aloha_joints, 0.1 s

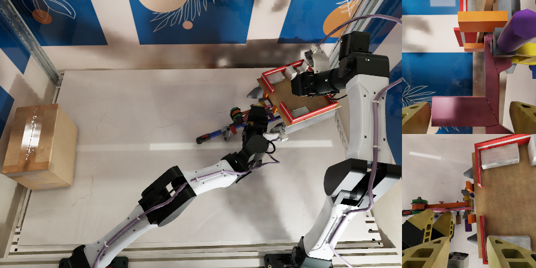R joints -11 117 129 -77 -28 -16, 467 -310 257, 45 40 -80, 29 -91 -29, 31. L joints -58 155 119 37 -48 90, 462 -206 133, 99 -17 0, 0 -1 -100, 65. Camera -37 -10 905, 48 -1 -88, -2 -100 0
[-1.021, 2.712, 2.075, 0.645, -0.841, 1.577, 0.70, -0.183, 2.050, 2.260, -1.340, -0.483, -0.285, 0.33]

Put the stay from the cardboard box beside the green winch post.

[-1.062, 2.630, 1.921, 0.729, -0.883, 1.577, 0.70, -0.183, 2.050, 2.260, -1.340, -0.483, -0.285, 0.33]
